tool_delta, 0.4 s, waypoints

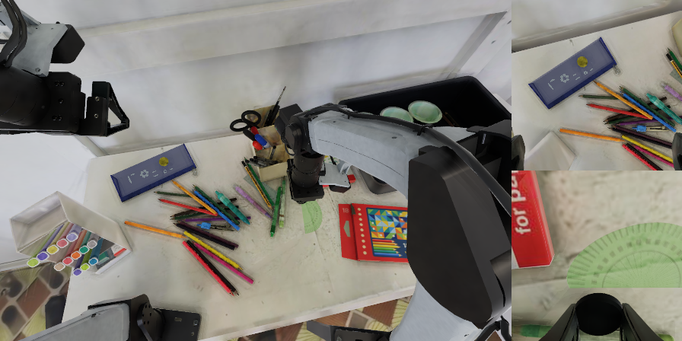R 90 532 243, 2 100 -5, 7 -5 -100, 29. L -258 246 239, 3 88 48, 100 0 -7, 98. Camera 567, -4 86 51, 100 4 0

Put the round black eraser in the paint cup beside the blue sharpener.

R646449408513501498471 L500500500
